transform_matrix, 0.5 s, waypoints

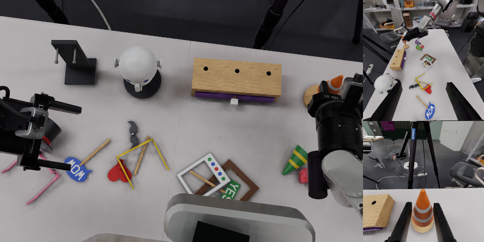R 455 -310 112, 92 -6 -40, -7 -100 -1, 40. L 230 224 304, 2 -85 -52, -100 -2 -1, 88. Camera 129 11 934, 24 3 -97, 13 -99 0
right matrix: 0.394 -0.066 0.917 0.455 -0.031 -0.998 -0.059 -0.310 0.918 -0.006 -0.396 0.112; gripper: 0.040
left matrix: -0.003 -1.000 0.021 0.230 -0.521 -0.017 -0.854 0.224 0.854 -0.014 -0.521 0.304; gripper: 0.088

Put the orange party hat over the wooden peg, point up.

right matrix: 0.395 -0.065 0.916 0.453 -0.031 -0.998 -0.057 -0.310 0.918 -0.006 -0.396 0.081; gripper: 0.037
